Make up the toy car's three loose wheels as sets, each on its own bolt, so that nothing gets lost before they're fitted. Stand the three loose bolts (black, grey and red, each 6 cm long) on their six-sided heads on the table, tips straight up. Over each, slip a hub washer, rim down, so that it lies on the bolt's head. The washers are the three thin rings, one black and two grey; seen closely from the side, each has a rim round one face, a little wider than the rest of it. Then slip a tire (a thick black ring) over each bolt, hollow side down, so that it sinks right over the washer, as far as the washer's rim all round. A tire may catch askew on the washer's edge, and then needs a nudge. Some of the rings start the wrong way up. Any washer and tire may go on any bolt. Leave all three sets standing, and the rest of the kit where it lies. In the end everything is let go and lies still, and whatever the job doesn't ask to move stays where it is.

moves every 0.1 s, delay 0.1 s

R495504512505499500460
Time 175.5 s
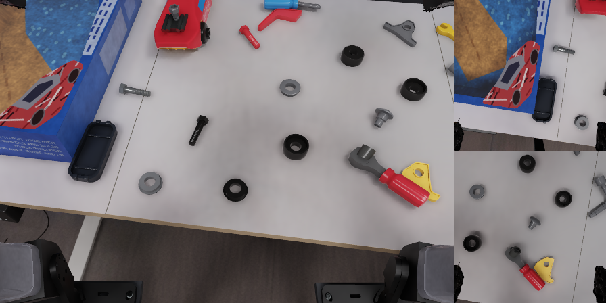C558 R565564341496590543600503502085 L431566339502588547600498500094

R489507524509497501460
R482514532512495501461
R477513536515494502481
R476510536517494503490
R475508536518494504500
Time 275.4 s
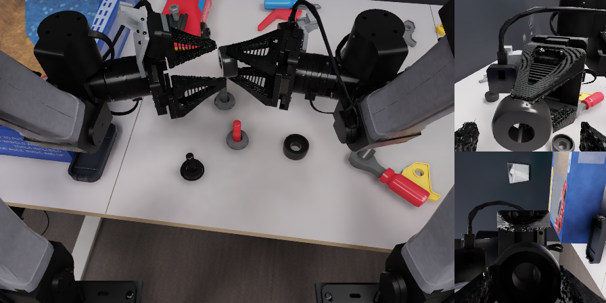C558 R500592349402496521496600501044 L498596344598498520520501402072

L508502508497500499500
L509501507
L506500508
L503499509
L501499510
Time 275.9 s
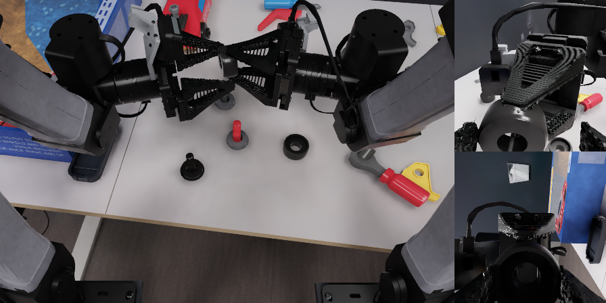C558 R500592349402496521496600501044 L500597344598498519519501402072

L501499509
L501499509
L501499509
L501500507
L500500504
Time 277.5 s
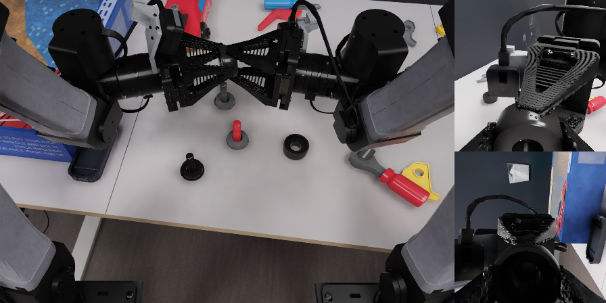C558 R500592349402496522496600501044 L500596346598498520520499402044

R500500500500500500523
R500500500500500500523
R500500500500500500521
hold
R511503499500499500500 L491505498497499502490
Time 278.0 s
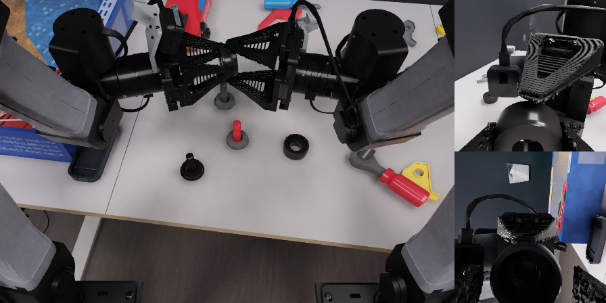C558 R500593349402496522496600501065 L500596347598498520520498402044

R522505498499498499500 L482509497494498503490
R534508502501501497500 L483512496490496506490
R543509507503505494500 L488512492487494508490
R536510505503505494500 L495512488487495508490
R530513509504507491500 L498518490483492510490
R527519513504510488500 L499526491479490513490
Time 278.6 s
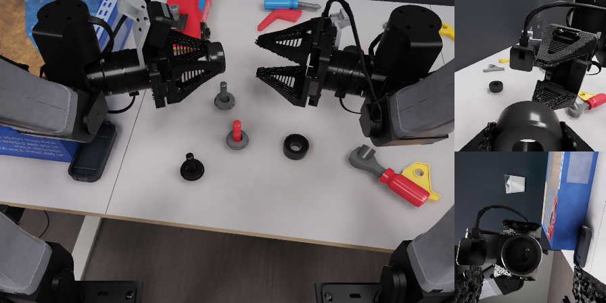C558 R513593352404500529502600507065 L495596347596505526526490404044

R529522519504513484500 L501527490477489516490
R532520524506516482500 L500525490478490518490
R534518529507516479500 L499522492479490521490
R535518530507515478500 L498521493480491523490
R535518529506513476500 L497521490481493524490
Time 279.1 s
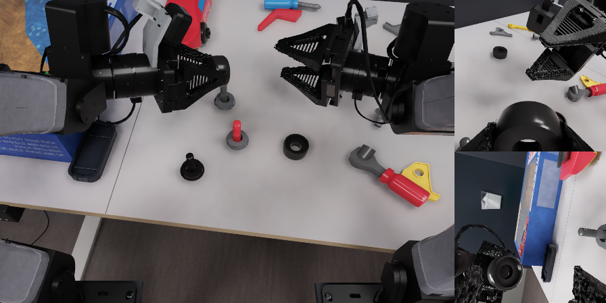C558 R522598358412515544523596513065 L497601345590530533540474412044

R535518526505512475500 L496522488482494525490
R534517524504510474500 L494521486483495526490
R534515523503508473500 L494518485485497527490
R534514523502506472500 L493516486487498527490
R534514522501504472500 L492518486487500528490
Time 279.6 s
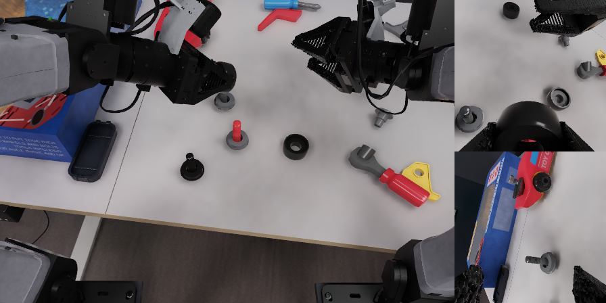C558 R532603366425536556553584516065 L498602344576557530552473419044

R534517520498502472500 L491522485486501529490
R534522518496501472500 L490523484486502530490
R534526516493499472500 L489520483487503530490
R533528514492498473500 L488517483488504529490
R532526514491496473500 L487516483489506529490
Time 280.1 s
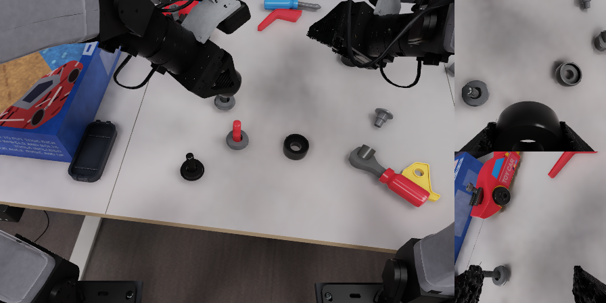C558 R540604374441557557577561518065 L499605343556580521558480421044

R530524513490494474500 L486515483489507530490
R530524512489493474500 L486514482490508530490
R530524510488491475500 L485513482490508530490
R530525507487490476500 L484512481490509530490
R529525506486489477500 L483511481489509530490
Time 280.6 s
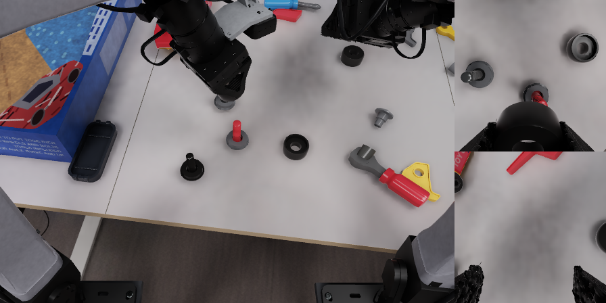C558 R548608382458576549591536523065 L499607343531594511557491418044

R528524505485488478500 L485511482490510529490
R528524505484487478500 L486511482490510529490
R528524504483487479500 L489512481492509523490
R527524502482487479500 L492514480493507517490
R524525500483488482500 L488510481494505513490
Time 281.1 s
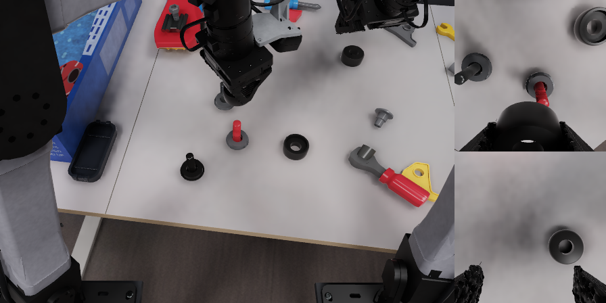C558 R556611389474590536593513535065 L502611342510599504551498414044

R521524499485490485500 L487505485495503510490
R518523497487492488500 L486503487495502508490
R515521497488494490500 L487502488495502507490
R510519496490496494500 L488502488496502507490
R507520497491498496500 L488502488496502507490
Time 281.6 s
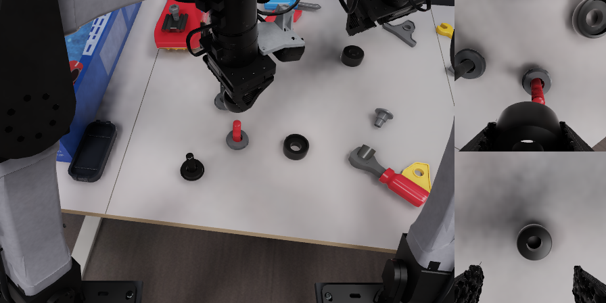C558 R561614392485595528590502543065 L501611341507600503550499413044

R504521497492499498500 L489502489496502506490
R502523499493499499500 L492502491496502505490
R501524500493500500500 L494502493497502503490
R501522500494500500500 L497501496
R501519500494500500500
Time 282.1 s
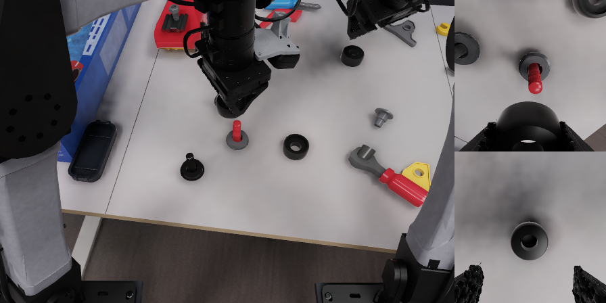C558 R562617391486596525590502544065 L498612338502600499549498413044

R501516501495500500500
R501515501495500500500
R501515500495500500500
R501515500495500500500
R500514498495500500500
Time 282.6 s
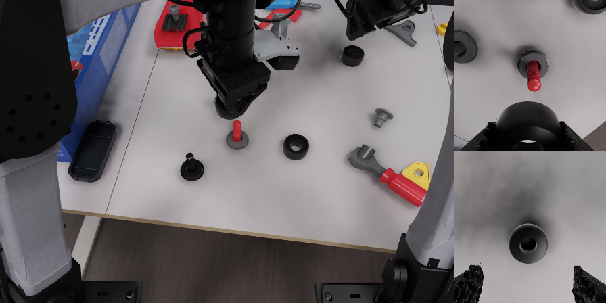C558 R562619393486596524590503544065 L498612338502600499548498412044

R500508497497500500500
R500502497
R500499498
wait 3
L505508502
L508514503501499499490
L509516503
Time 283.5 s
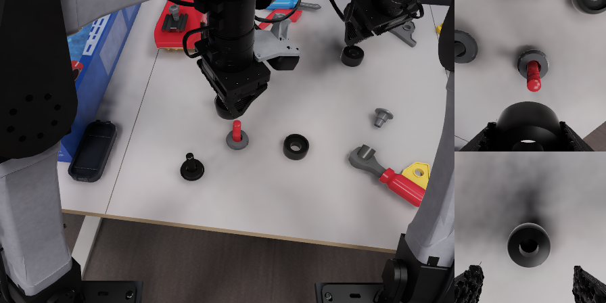C558 R562621392486597521590504544065 L499612338501600499548498412044

L509518503
L506519502
L505519502
L505518501
L504516502
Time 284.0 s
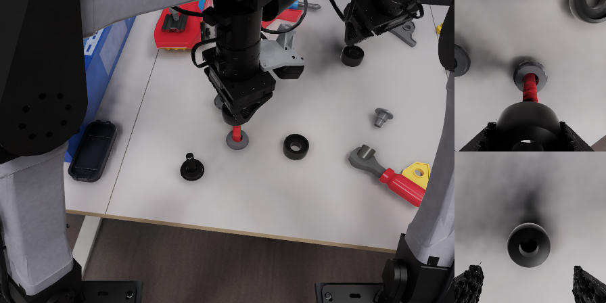C558 R562621392486597521590504544065 L501617338502600499547498412044

L503515501
L501515500500498500490
L500515499
L500512500
L501510500
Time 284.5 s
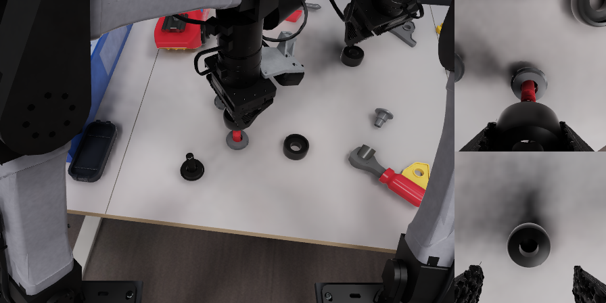C558 R562622392486597521590504544065 L501620338502600499546498411044

L501508501
L501508500
R500498501 L500508500
R500498501 L500508500
R500498501 L500506500
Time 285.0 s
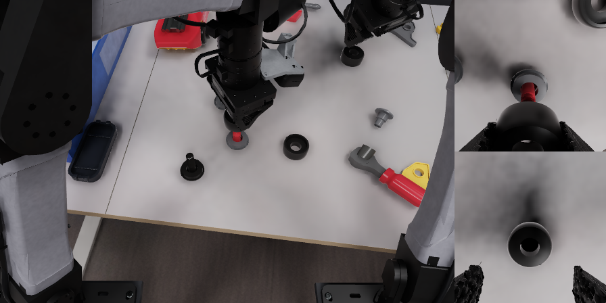C558 R562622392486597521590504544065 L501621338502600499547498412044

R500498501 L500504500
R500498501
R500498501
R500498501
R500498501
